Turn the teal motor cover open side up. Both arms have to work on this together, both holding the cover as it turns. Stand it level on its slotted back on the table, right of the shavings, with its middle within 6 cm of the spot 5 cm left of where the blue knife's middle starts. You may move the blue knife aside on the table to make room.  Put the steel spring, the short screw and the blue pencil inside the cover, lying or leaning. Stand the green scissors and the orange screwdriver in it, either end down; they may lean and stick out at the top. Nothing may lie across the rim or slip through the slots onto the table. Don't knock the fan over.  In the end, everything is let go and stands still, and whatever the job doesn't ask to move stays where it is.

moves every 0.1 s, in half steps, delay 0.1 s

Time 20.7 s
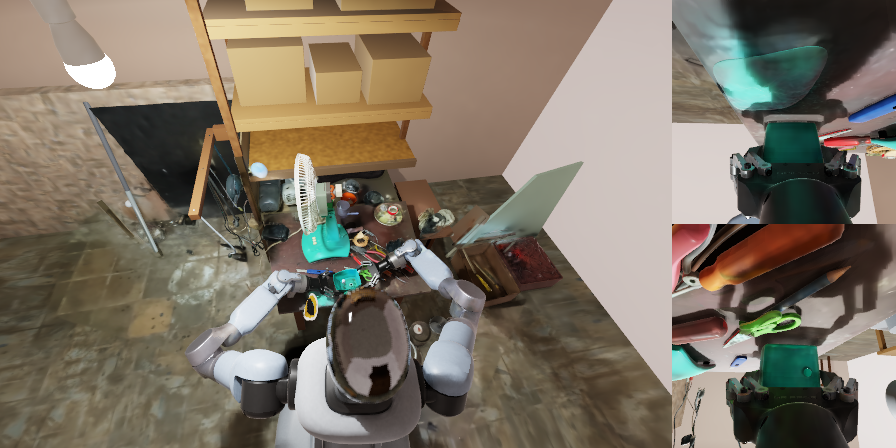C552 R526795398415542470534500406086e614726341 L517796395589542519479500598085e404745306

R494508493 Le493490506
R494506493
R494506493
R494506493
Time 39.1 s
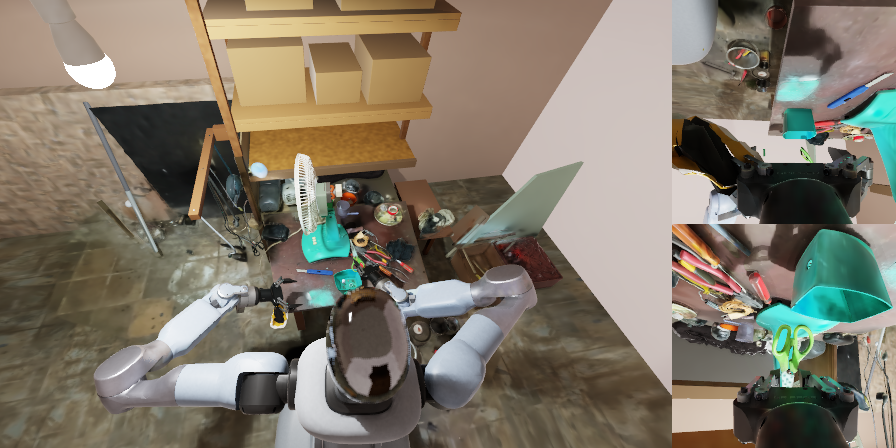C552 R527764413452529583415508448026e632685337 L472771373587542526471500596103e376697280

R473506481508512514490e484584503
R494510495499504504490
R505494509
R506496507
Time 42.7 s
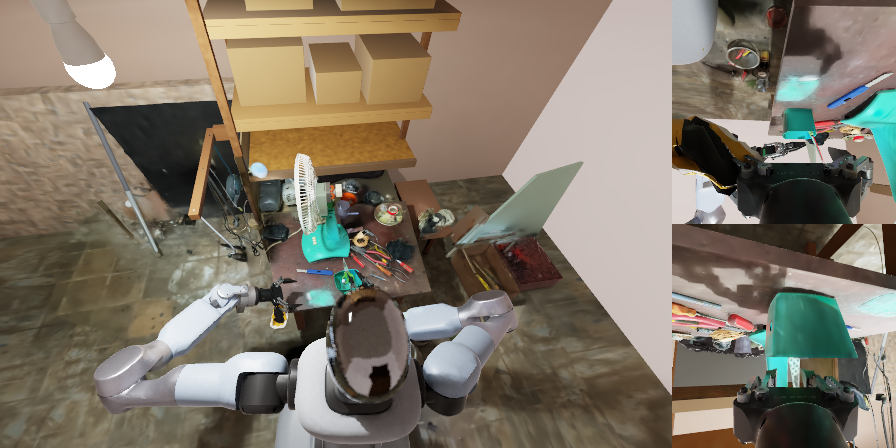C552 R523781403456521587411501454036e631714331 L472771373587542526471500596103e376697280

R559474480445488469500
R560460505446482466500
R563472515445480464500
R578488550452478460500
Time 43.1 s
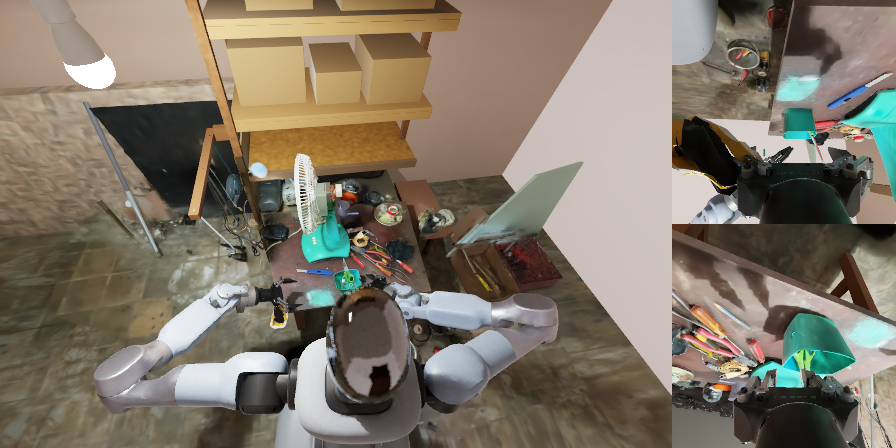C552 R537779396458567561418500443036e644693320 L472771373587542526471500596103e376697280

R584500579458474458500
R591514600461474460500
R591520608463474461500
R583540594473480466500e380394614
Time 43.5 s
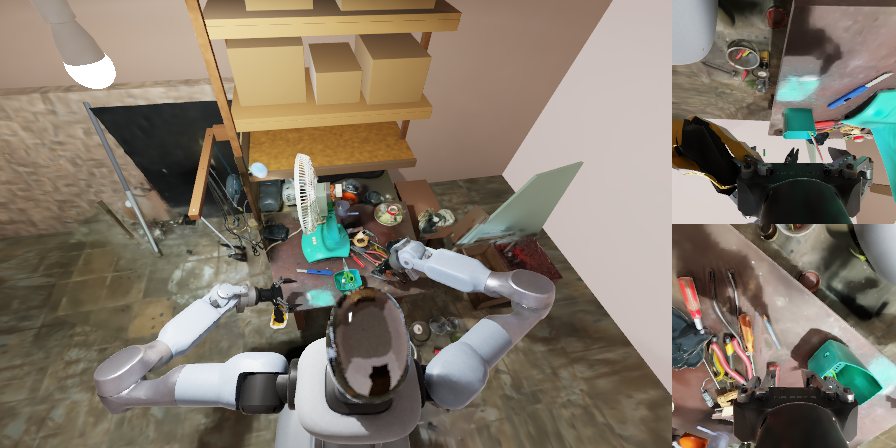C552 R551782407471592525433499426036e636680332 L472771373587542526471500596103e376697280

R575548584483486470500e387442590
R542556544488494483500
R514550527498500492500
R506532507
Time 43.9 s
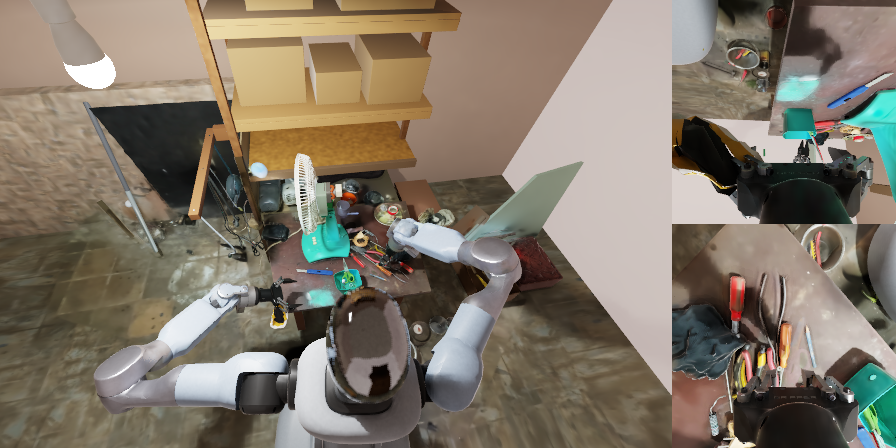C552 R561791420484598512440500420036e617668349 L472771373587542526471500596103e376697280

R502514501e486492508
Re489486503
R503498503
hold
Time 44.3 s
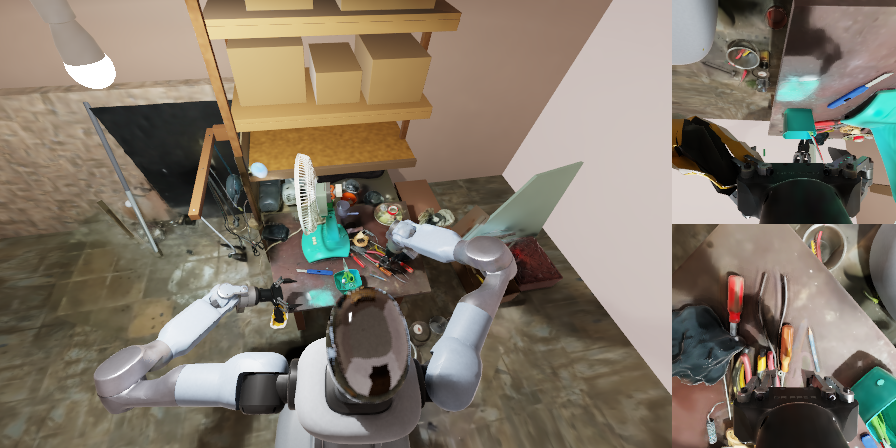C552 R561794420485598511440500420036e615669350 L472771373587542526471500596103e376697280

hold
hold
R499516504500502500486
R497530505500504500486
R491544505498504501490
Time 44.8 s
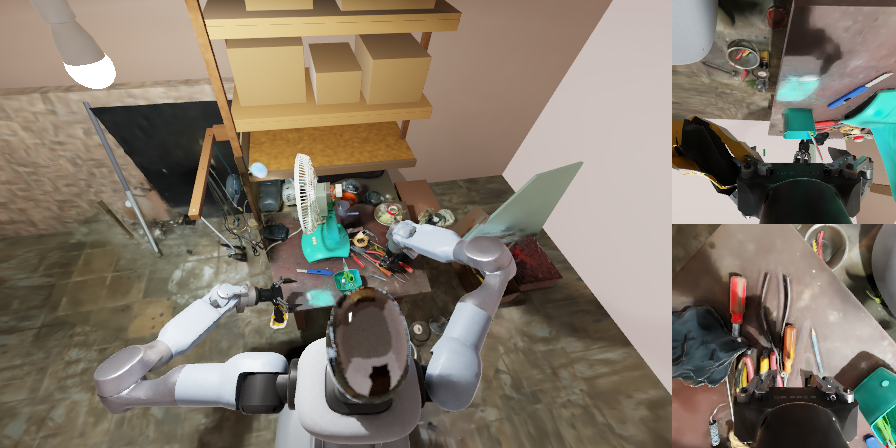C552 R561794421485598512440500420032e614669351 L472771373587542526471500596103e376697280

R488546508501504502500e457502525
R490534507e457488523
R505522503
R505510503
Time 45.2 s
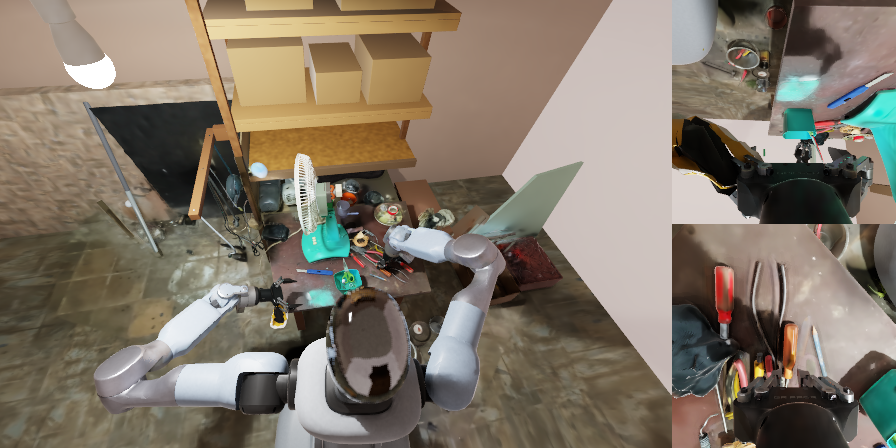C552 R559803422484598512437500422022e608671355 L472771373587542526471500596103e376697280

R500504500e489496505
Re491494505
hold
hold
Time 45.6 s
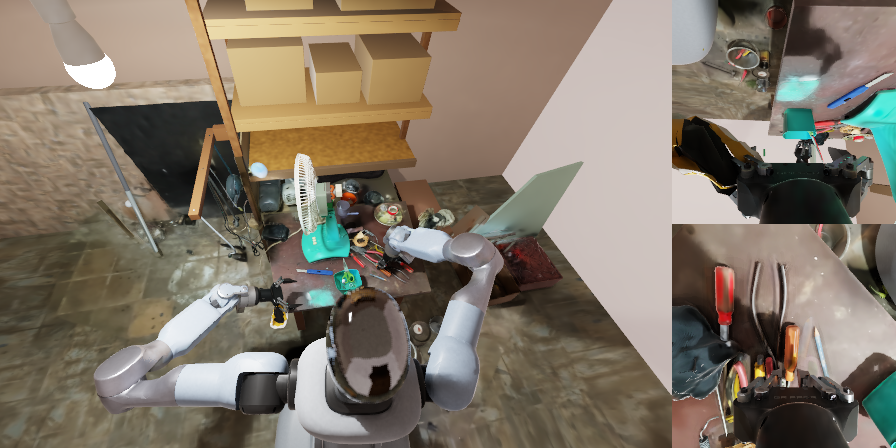C552 R560804422485598512437500422022e607670355 L472771373587542526471500596103e376697280

hold
R501500502500500500478
R501500502500500500478
R498500499500500500484
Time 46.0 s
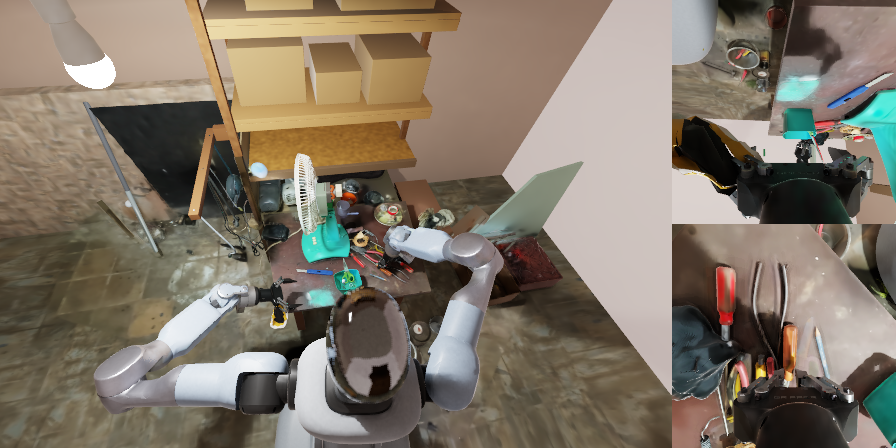C552 R560804422485598512437500422017e607670355 L472771373587542526471500596103e376697280

R498500499500500500484
R498500499500500500484
R498484494
R499468490
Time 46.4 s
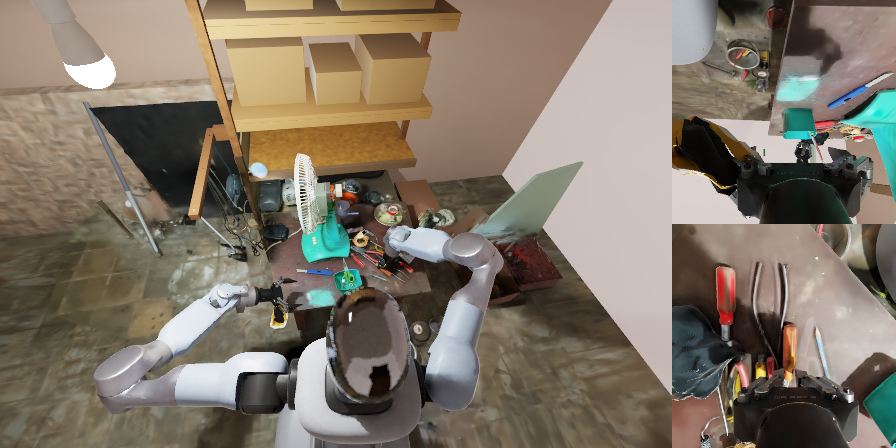C552 R560804422485598512437500422017e607670355 L472771373587542526471500596103e376697280

R492444481504498507490e514446477
R484428475507496515490e527434465
R465424460515490529490
R444426454521486544490
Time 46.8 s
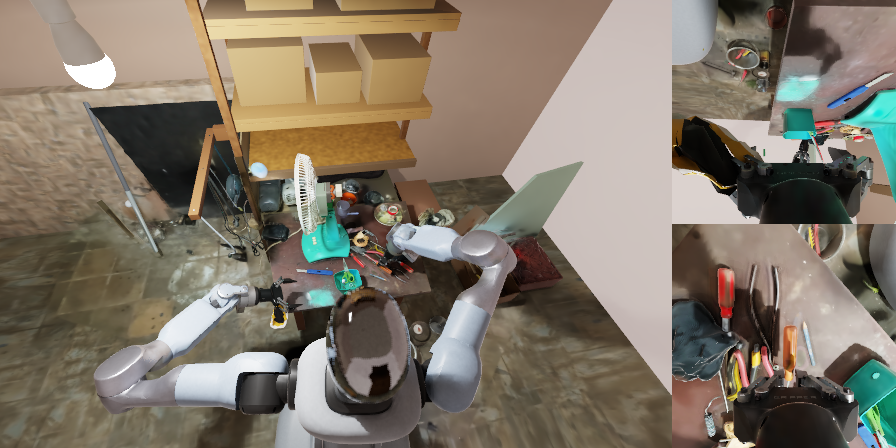C552 R558794419480597515439499421017e610661351 L472771373587542526471500596103e376697280

R430430442524482553490
R418428443528480558490
R418430443529480560490
R416434444528480558490
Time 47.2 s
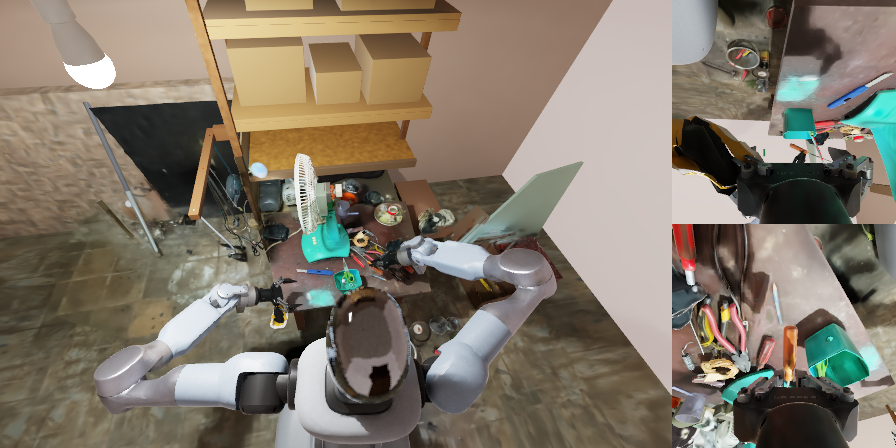C552 R542776410440574529452495412017e630663334 L472771373587542526471500596103e376697280

R412452451524482551490
R406464457523484547490e515572500
R401484463518488540490e498576521
R403498469515490535490
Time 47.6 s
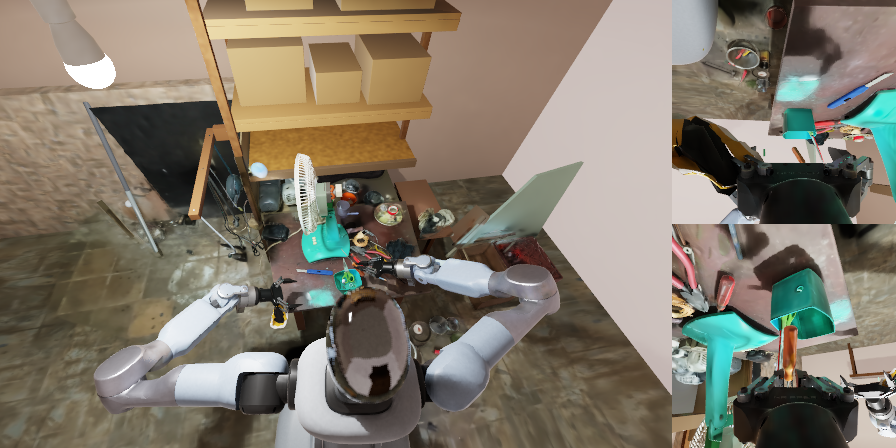C552 R524766402414541531465498406017e637675331 L472771373587542526471500596103e376697280

R418502477511490524490
R440504487509494516490
R470500497505498509490e499544502
R491502497e509530489
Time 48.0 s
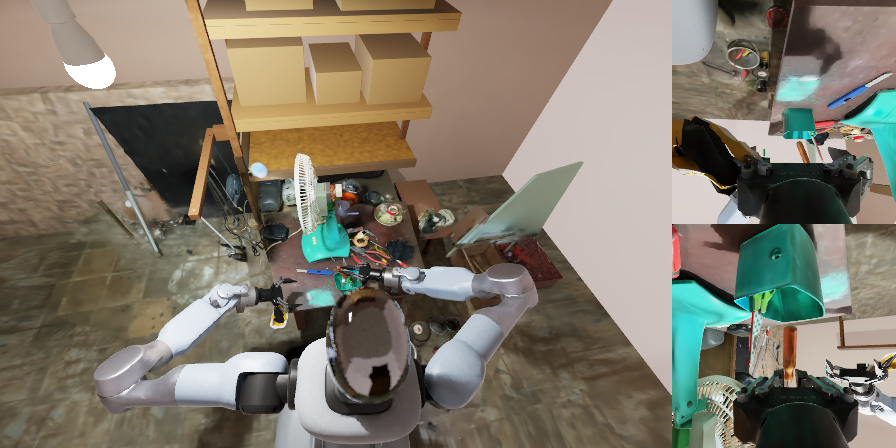C552 R508766397407524528471500404017e632685337 L472771373587542526471500596103e376697280

R506498505
hold
hold
R501516502
R501534504
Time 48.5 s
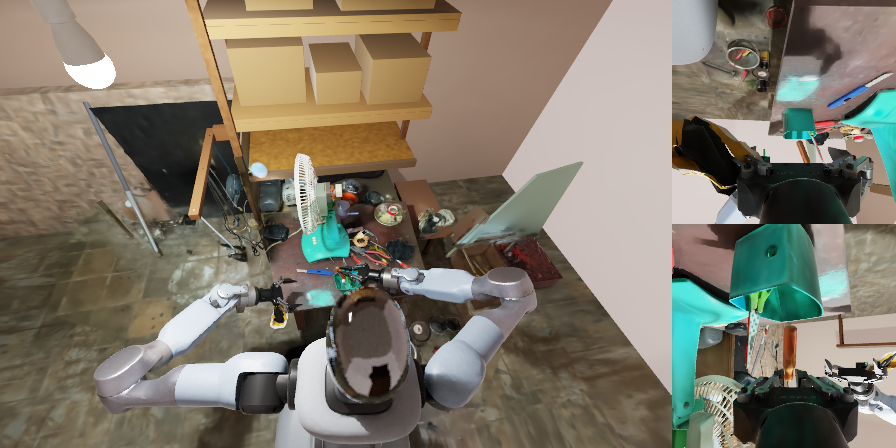C552 R508766397407523528471500404017e633689336 L472771373587542526471500596103e376697280

R499556502e494554502
R497570505e493568498
R500566506
R498554507
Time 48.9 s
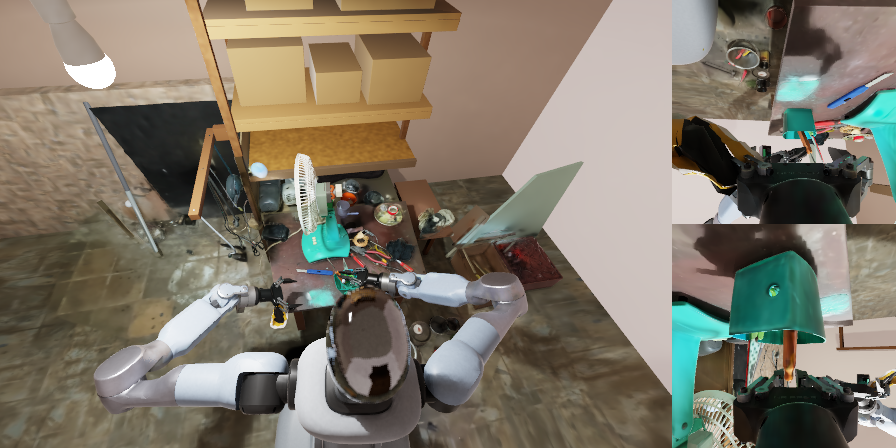C552 R508777398407523528471500404017e632698337 L472771373587542526471500596103e376697280

R497536505e496542493
R499526502e504540484
R503510503
R502504501
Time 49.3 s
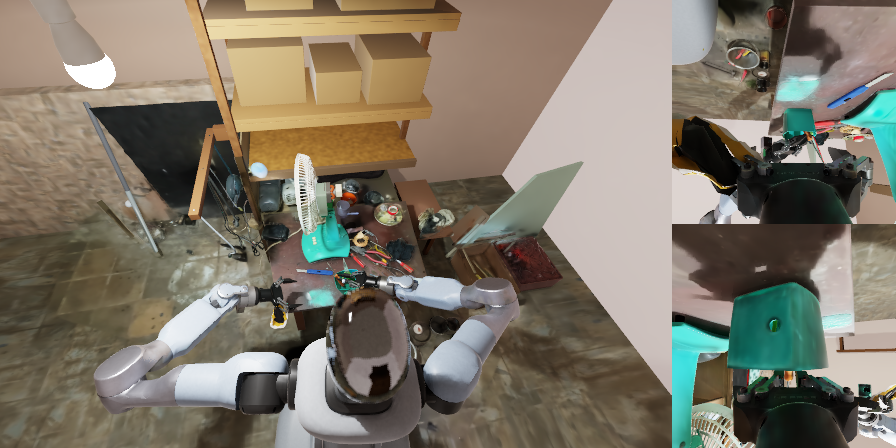C552 R507784398407523528471500404017e631705336 L472771373587542526471500596103e376697280

hold
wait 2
R501500502500502500514
R501500502500502500508
R499498498500500500506
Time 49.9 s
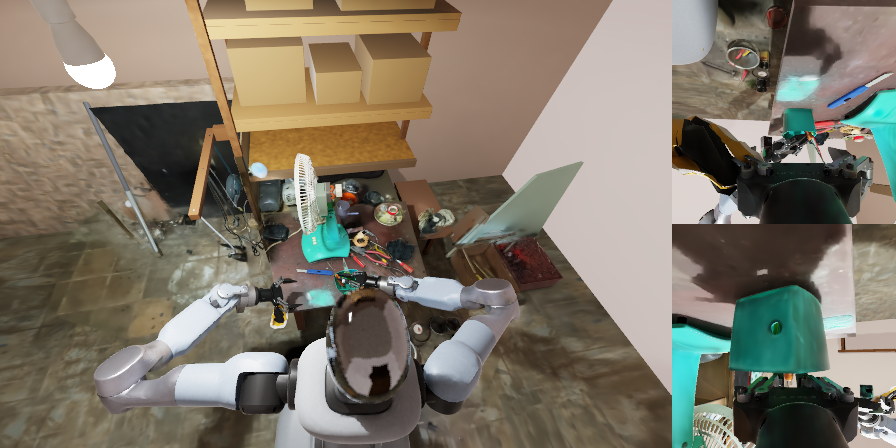C552 R507784399407523529470500404018e631705336 L472771373587542526471500596103e376697280

hold
hold
hold
R513488496
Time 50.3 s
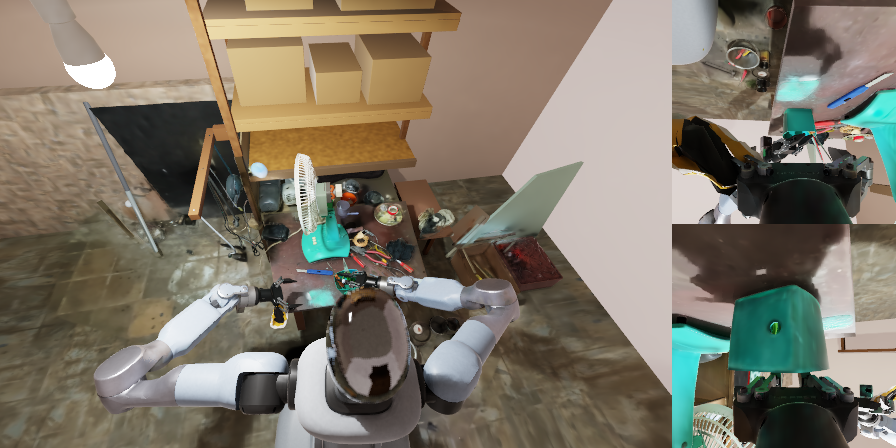C552 R507784399407523529470500404024e631705335 L472771373587542526471500596103e376697280

R527478492
R551470489498500492500
R566470482495496485500e553466440
R585470485493494471500e556452429
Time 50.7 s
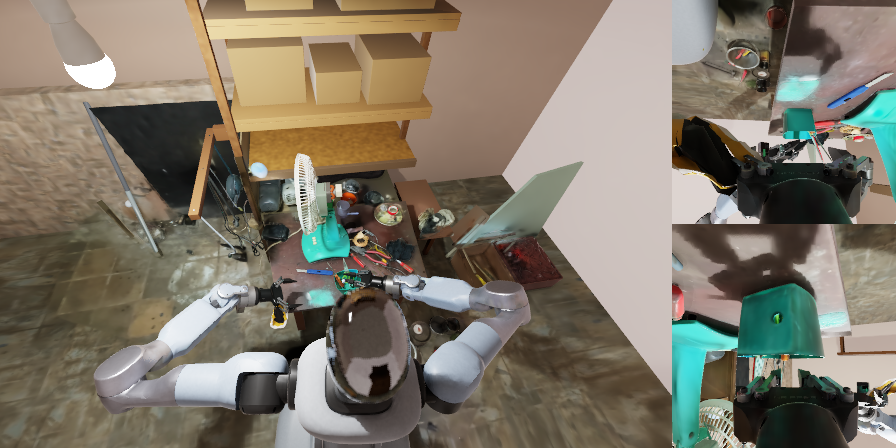C552 R515780397408527528471500404024e636700330 L472771373587542526471500596103e376697280

R595476488490494461500
R595478496488494453500
R598490500486494448500
R592502520485502444500
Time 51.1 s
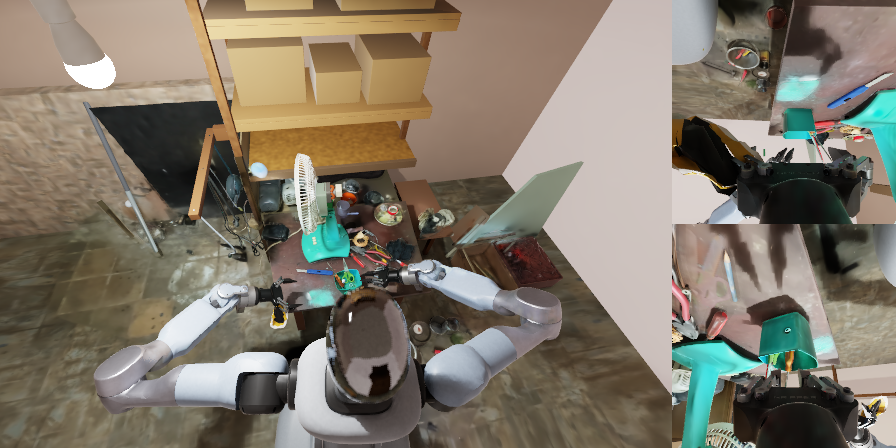C552 R536778394421557520475499403024e644689320 L472771373587542526471500596103e376697280

R587514539483510443500
R569528548483512443500e465474558
R567538561483516443500e447478581
R541544552487514458500
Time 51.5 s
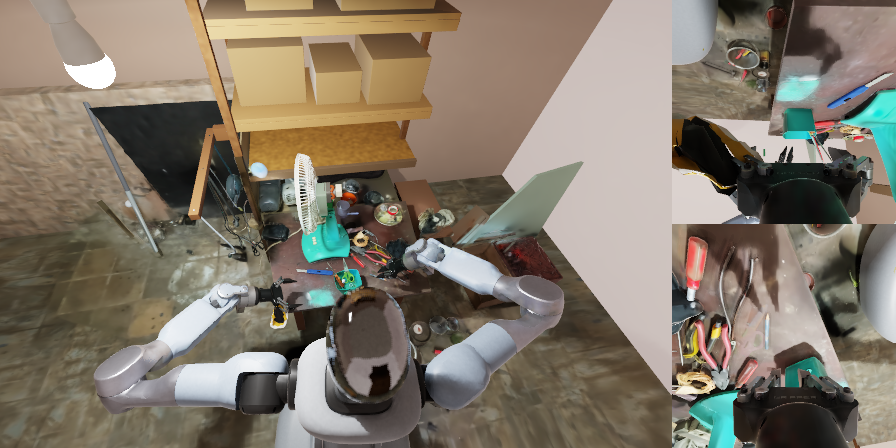C552 R554783401454588514467498405024e641681326 L472771373587542526471500596103e376697280

R523552543493510471500
R512556519495506483500
R496548507496502495500e469496535
R499528502e482490518
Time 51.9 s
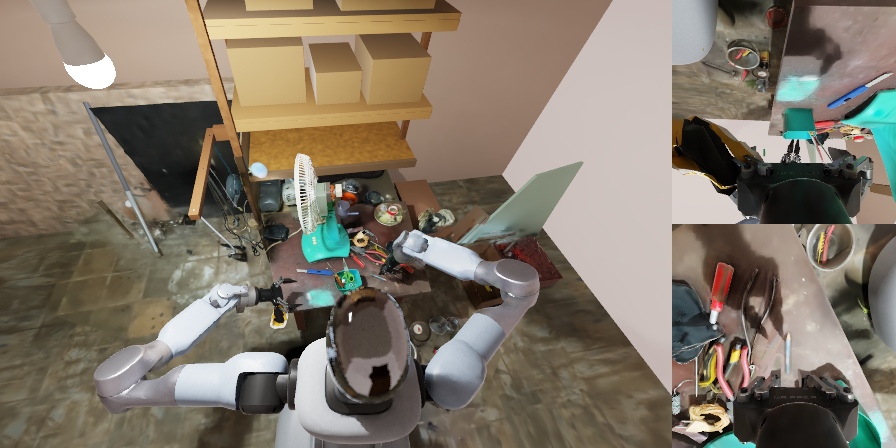C552 R557792408471595512462500408024e632681337 L472771373587542526471500596103e376697280

R505510503
R503500503
hold
hold
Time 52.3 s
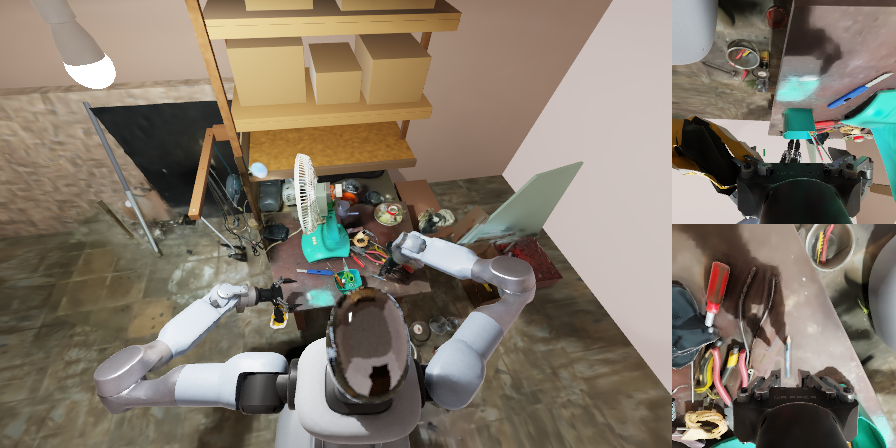C552 R557795409471595511461499408024e630680340 L472771373587542526471500596103e376697280

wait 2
R495516504500500500495
R491530505500500500495
R488544502
R487548504e475506526
R489536503e474496525
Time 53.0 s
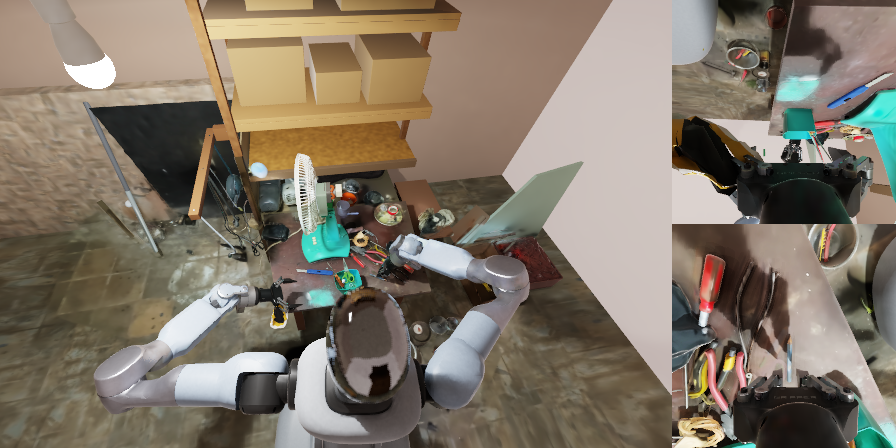C552 R555801410471595512461500408020e628682342 L472771373587542526471500596103e376697280

R499522502
R501508504
R499504498
hold
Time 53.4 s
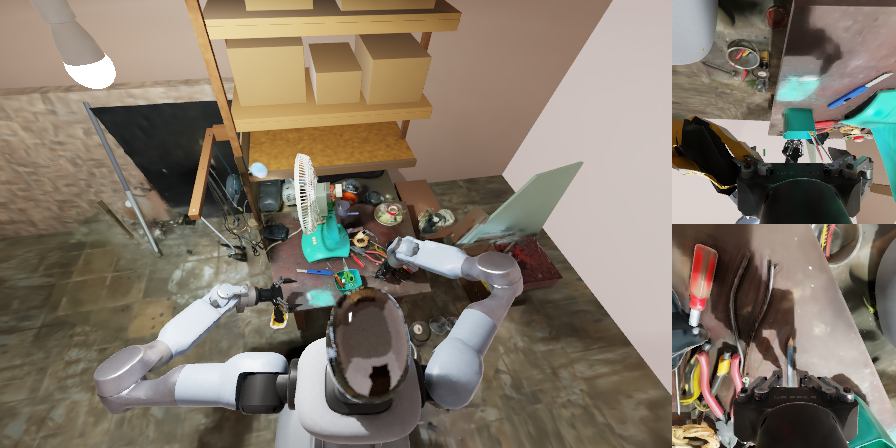C552 R554804410471595512461500408020e625682345 L472771373587542526471500596103e376697280

hold
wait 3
R499502498500500500480
R499502498500500500481
R500502500500500500490
